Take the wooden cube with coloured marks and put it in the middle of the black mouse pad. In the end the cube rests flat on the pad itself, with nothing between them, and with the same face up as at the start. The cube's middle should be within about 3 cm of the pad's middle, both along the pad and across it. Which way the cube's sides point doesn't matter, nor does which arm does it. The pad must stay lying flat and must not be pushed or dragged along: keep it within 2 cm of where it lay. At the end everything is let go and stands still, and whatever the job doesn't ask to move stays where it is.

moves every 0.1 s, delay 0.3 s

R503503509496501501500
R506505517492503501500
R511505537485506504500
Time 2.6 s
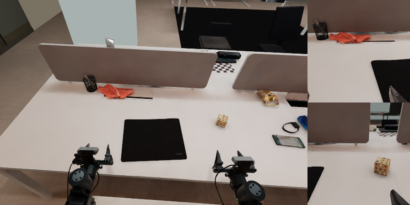C546 R591665332499501600600502501087 L443669340502508600600499498087

R516505553479509505500
R520508564475511506500
R522510566474512507500
R522517565471512507500
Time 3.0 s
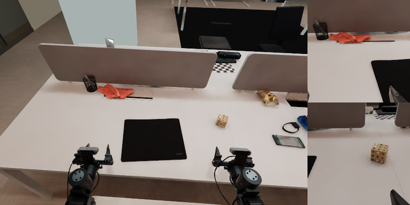C546 R594671342504521598600504495087 L443669340502508600600499498087

R522522563468513507500
R522524561467513507500
R522525559466513506500
R520524550469511506500
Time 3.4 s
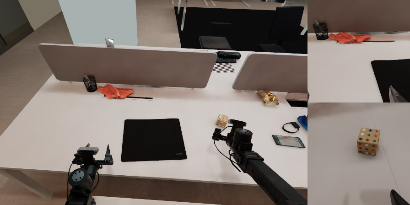C546 R603675368515555582597508477087 L443669340502508600600499498087

R517523540471510505500
R511517523478507504500
R507513510485506503500
R503505501492503502500
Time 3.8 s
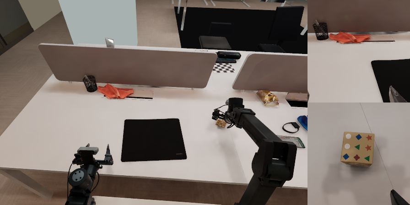C546 R612683394519583552592504461087 L443669340502508600600499498087

R501501498496502501500
R500499496
R500499498
hold
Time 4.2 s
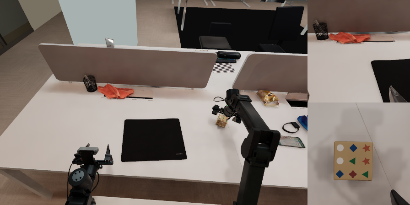C546 R615687399518591537590500455087 L443669340502508600600499498087

hold
hold
hold
hold
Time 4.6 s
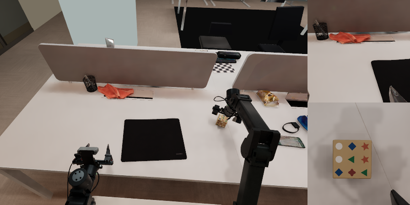C546 R615687399518592536589500455087 L443669340502508600600499498087

hold
R501505503
R503511507
R505521512
R506527515501499500500
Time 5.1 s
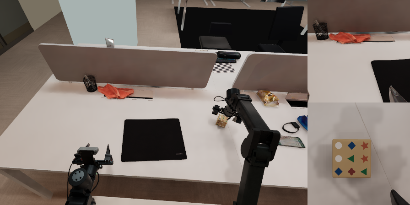C546 R615687399518592535589500455087 L443669340502508600600499498087

R507530516
R506529516
R505525513
R503520512
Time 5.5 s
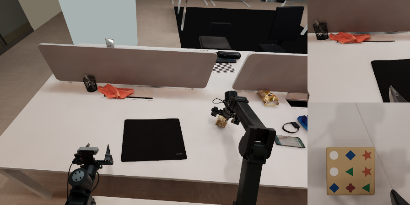C546 R617696402519592535589499454087 L443669340502508600600499498087

R502511510
R501507507
R500502504
R500500503
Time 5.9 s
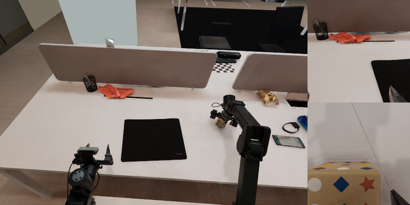C546 R619706406519592534589499454087 L443669340502508600600499498087

R499499503
R499500502
R499500502
hold
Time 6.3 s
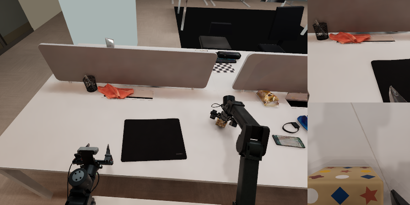C546 R620707407519592535589499454087 L443669340502508600600499498087

hold
hold
hold
hold
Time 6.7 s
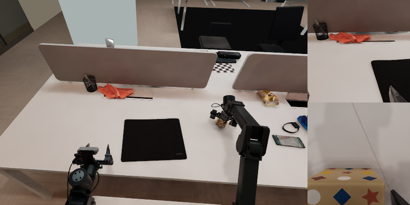C546 R619707407519592535589500455087 L443669340502508600600499498087

hold
R500500500500500500460
R500500500500500500460
R500500500500500500460
R500500500500500500460
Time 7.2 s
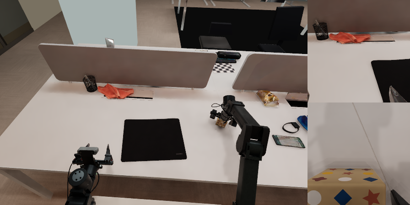C546 R619707407518592536589500455081 L443669340502508600600499498087

R500500500500500500460
R500500500500500500460
R497492499
R495483498
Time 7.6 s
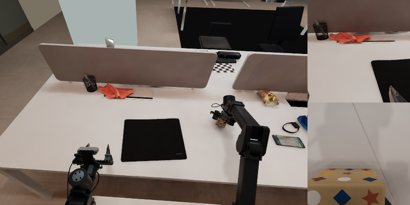C546 R619707407518592536589500455057 L443669340502508600600499498087

R475473492500497500490
R457464488501495500490
R440466484502488500490
R436474482501482499490
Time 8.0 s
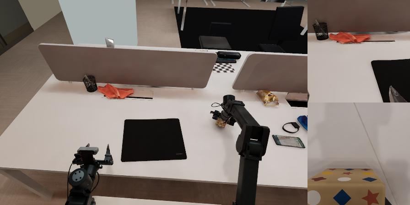C546 R618705406518592534590499456057 L443669340502508600600499498087

R436483481501480499490
R436486481501479500490
R434488482502478500490
R434490482502478501490
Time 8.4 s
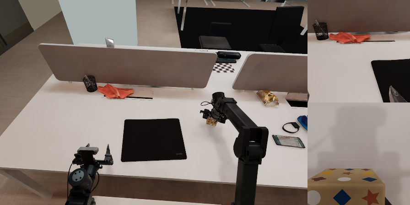C546 R596695401512592537596499472057 L443669340502508600600499498087

R433492482502478501490
R433493481502478501490
R434496481502478500490
R434497481502478500490
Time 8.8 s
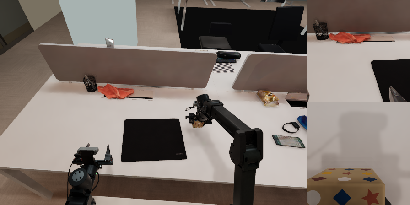C546 R571693393501592539600500500057 L443669340502508600600499498087

R434499481502478501490
R433502481501478501490
R433506481501479501490
R434507481501479500490
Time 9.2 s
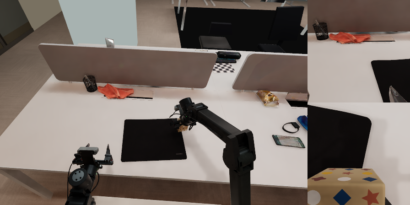C546 R545693386489592538596500528057 L443669340502508600600499498087

R440509483501482500490
R448510484500485501490
R466509489500492501490
R479506493
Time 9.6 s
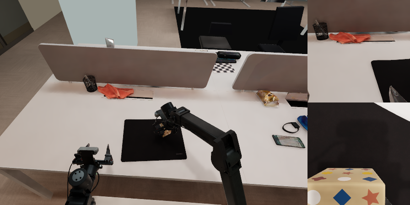C546 R520696380479592534585500553057 L443669340502508600600499498087

R490500499
R495497502
R498496502
R498496502
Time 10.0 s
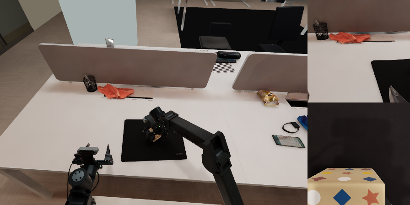C546 R508701376475592530578500562057 L443669340502508600600499498087

R498496502
R498496502
R499498501
hold
hold
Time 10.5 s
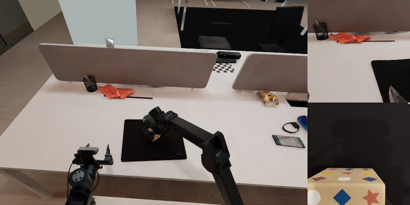C546 R507700376475592531578500562057 L443669340502508600600499498087

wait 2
R500505500
R500510500
R500513500
R500515500
R500512500
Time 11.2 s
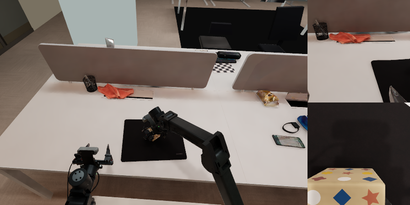C546 R507701376475591532579500562057 L443669340502508600600499498087

R500509500
R500504500
R500503500
R500503500
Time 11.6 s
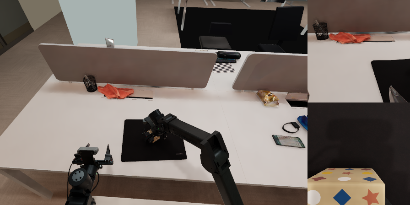C546 R507705376475591532579500562057 L443669340502508600600499498087

R500502500
hold
hold
R500501500500500499532
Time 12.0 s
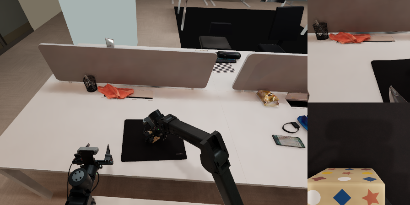C546 R507706376475591532579500562057 L443669340502508600600499498087

R500501500500500499532
R501501499499500500526
R502502499499500500507
R501502498
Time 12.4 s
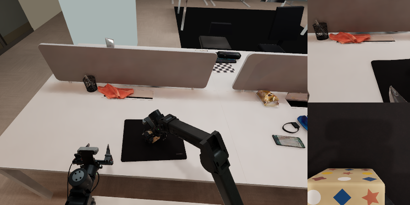C546 R507706376475591532579500562071 L443669340502508600600499498087

R501502499
hold
R503493497
R505486494
R509467489
R511450487
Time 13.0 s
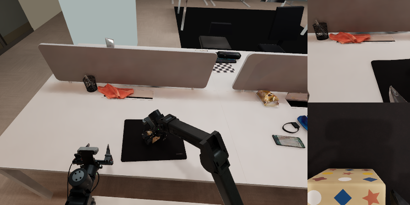C546 R507706376475591532579500562087 L443669340502508600600499498087

R511442486
R511442486
R508457489
R505471492
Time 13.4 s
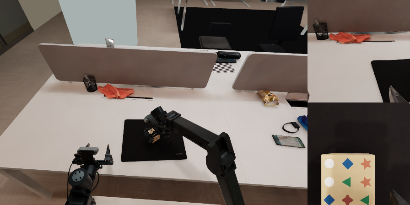C546 R510694372475592532579500562087 L443669340502508600600499498087

R502486495
R501494496
R500496498
R499496499
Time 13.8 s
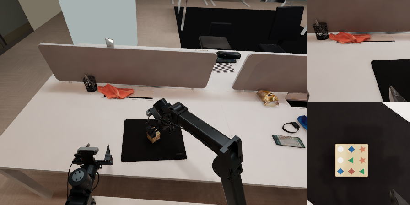C546 R513680370475591532579500561087 L443669340502508600600499498087

R499495499
R499496499
R499496500
R500497500
hold
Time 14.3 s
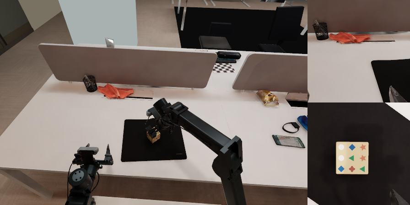C546 R513679369475592531579500562087 L443669340502508600600499498087

hold
hold
hold
hold
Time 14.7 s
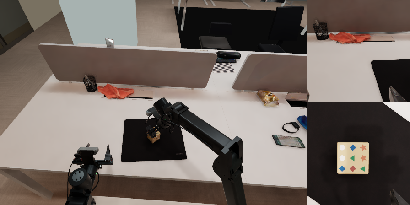C546 R513678369475591532579500562087 L443669340502508600600499498087

hold
hold
hold
hold
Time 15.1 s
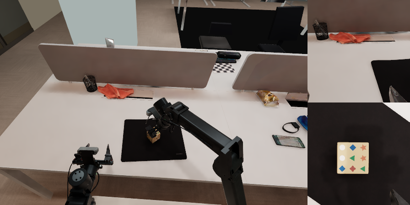C546 R513678369475591532579500562087 L443669340502508600600499498087

hold
hold
hold
hold
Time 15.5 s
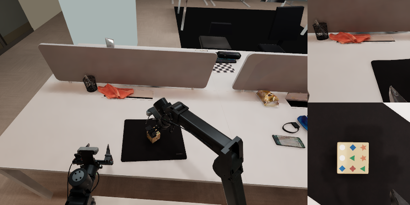C546 R513678369475591532579500562087 L443669340502508600600499498087

hold
hold
hold
hold
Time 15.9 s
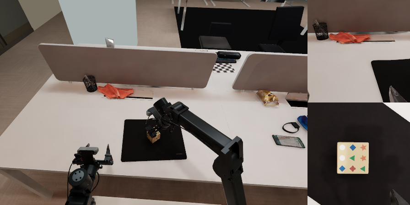C546 R513678369475591532579500562087 L443669340502508600600499498087

done
